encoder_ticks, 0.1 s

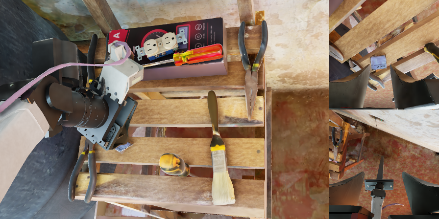R joints -10 86 110 -88 -5 -9, 271 -349 315, 44 0 -90, -1 -100 -1, 87. L joints -12 86 52 -47 12 40, 246 244 64, 12 -24 -96, -80 -60 5, 44. Camera 6 12 685, 37 19 -91, -25 -92 -29
1930,3021,3295,1045,1993,1949,87,1910,3026,2644,1519,2185,2499,44

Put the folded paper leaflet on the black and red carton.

1930,3021,3295,1045,1993,1949,87,1919,2996,2620,1530,2157,2465,44
